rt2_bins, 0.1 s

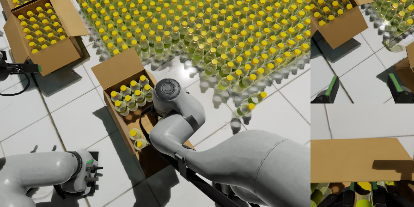R 226 -59 169, 1 1 -100, -87 -50 -1, 30. L 349 446 403, 48 1 -88, 1 -100 0, 91. Camera 59 -45 929, 28 4 -96, 1 -100 -4

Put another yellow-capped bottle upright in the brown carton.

0 128 128 128 128 128 128 255 128 128 128 128 128 128 0
